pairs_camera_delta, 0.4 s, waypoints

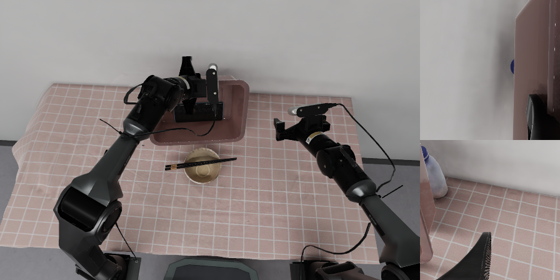R 241 -61 765, -17 -47 87, 98 -17 10, 89. L -31 -158 727, 31 -29 90, 3 95 30, 9. Camera 877, 2 -40 -92

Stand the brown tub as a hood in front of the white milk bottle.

R: rotation rx=+0.0 ry=+0.0 rz=+0.0 grip=+1 | L: position x=+31 y=+2 z=+33 rotation rx=+8.3 ry=+3.8 rz=+7.2 grip=-9
